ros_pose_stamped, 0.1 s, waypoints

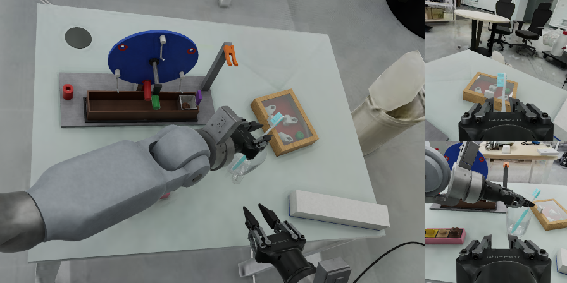R 359 -150 152, 83 10 -54, 12 -99 0, 30. L 543 -228 111, 39 -81 -44, -85 -51 17, 30. Camera 161 195 880, 40 -33 -86, -13 -94 31
right_pose: {position: {x: 0.3589, y: -0.1495, z: 0.1515}, orientation: {x: -0.877, y: -0.053, z: -0.476, w: 0.029}}
right_gripper: {position: 0.0302}
left_pose: {position: {x: 0.5429, y: -0.2278, z: 0.1111}, orientation: {x: 0.759, y: -0.378, z: 0.420, w: 0.323}}
left_gripper: {position: 0.0299}

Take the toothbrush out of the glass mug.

right_pose: {position: {x: 0.3587, y: -0.1496, z: 0.1512}, orientation: {x: -0.880, y: -0.058, z: -0.471, w: 0.031}}
right_gripper: {position: 0.0303}
left_pose: {position: {x: 0.5424, y: -0.2330, z: 0.1091}, orientation: {x: 0.757, y: -0.380, z: 0.423, w: 0.323}}
left_gripper: {position: 0.0000}
